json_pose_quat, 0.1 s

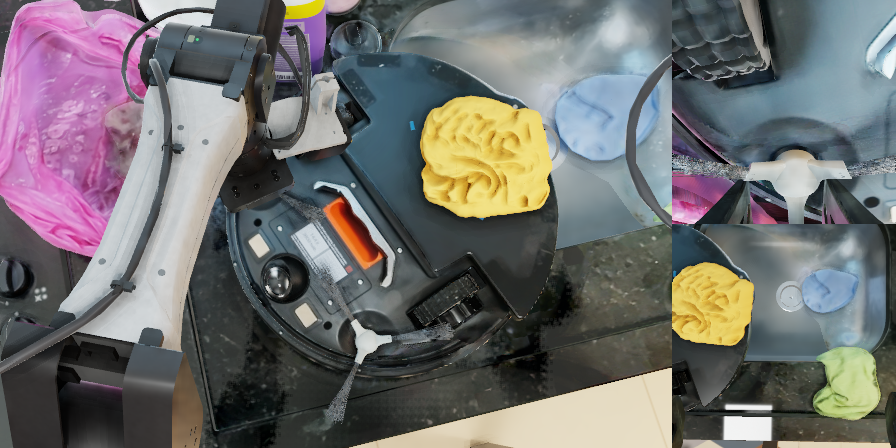R 279 -288 303, 45 3 -89, 3 -100 -1, 98. L 405 71 65, -1 0 -100, -98 -19 0, 37. Camera 163 40 790, 23 -6 -97, -23 -97 0
{"right": {"position": [0.279, -0.288, 0.303], "rotation": [0.010, -0.972, -0.013, -0.234], "gripper": 0.098}, "left": {"position": [0.405, 0.071, 0.065], "rotation": [0.001, 0.770, -0.638, -0.003], "gripper": 0.037}}

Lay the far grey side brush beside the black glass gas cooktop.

{"left": {"position": [0.403, 0.072, 0.062], "rotation": [0.003, 0.776, -0.631, -0.007]}}
